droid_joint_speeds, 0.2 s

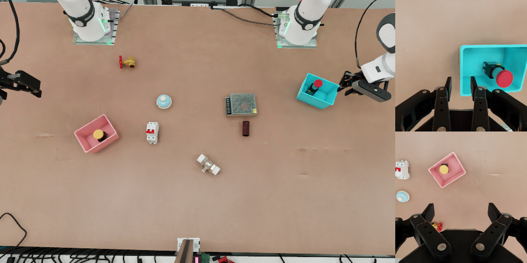R joints 2 4 6 -95 -2 95 4, 561 -450 391, -6 -3 -100, 8 -100 2, 88. L joints 7 -5 11 -150 -6 138 48, 380 630 118, -8 -13 -99, -42 -89 15, 34. Camera 837 29 936, -31 0 -95, -1 100 0

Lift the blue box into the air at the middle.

[0.00, 0.00, 0.00, 0.00, 0.00, 0.00, 0.00, 0.00, 0.00, -0.01, 0.00, -0.01, 0.00, 0.00, 0.00, 0.62]
